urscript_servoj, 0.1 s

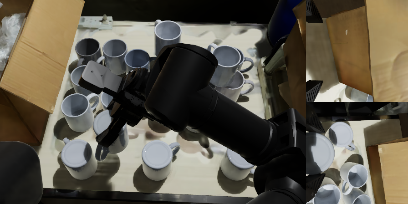R joints -47 -48 35 -139 -52 89 31, 366 -74 179, 12 49 -87, 97 -23 0, 82. L joints 61 9 49 -155 30 38 -33, 265 336 137, 78 -24 -58, -28 -96 3, 108. Camera -2 -200 862, 54 1 -84, 1 -100 -1
servoj([-0.8123, -0.8432, 0.6108, -2.4316, -0.9101, 1.5585, 0.5461]) # right
rq_move(60) # right
servoj([1.0665, 0.1641, 0.8519, -2.6971, 0.5245, 0.6621, -0.5772]) # left
rq_move(0) # left

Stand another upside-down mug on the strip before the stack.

servoj([-0.6217, -0.9213, 0.5405, -2.5404, -0.9431, 1.5041, 0.4559]) # right
rq_move(90) # right
